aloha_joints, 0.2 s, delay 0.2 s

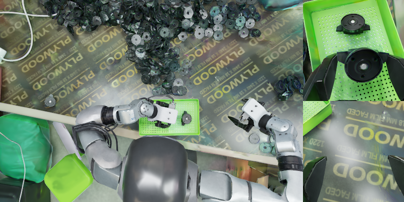R joints 10 -86 0 -2 46 4 53, 221 -263 104, 35 52 -78, 82 -57 -1, 75. L joints -54 47 -56 -37 -33 59 -34, 163 -20 69, -10 -63 -77, -99 14 2, 60. Camera 144 13 851, 10 6 -99, 12 -99 -5
[-0.938, 0.817, -0.977, -0.650, -0.578, 1.034, -0.589, 0.73, 0.177, -1.504, -0.009, -0.036, 0.812, 0.067, 0.918, 0.91]

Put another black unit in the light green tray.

[-0.946, 0.798, -1.031, -0.626, -0.532, 1.006, -0.590, 0.24, 0.179, -1.503, -0.009, -0.036, 0.812, 0.067, 0.918, 0.93]
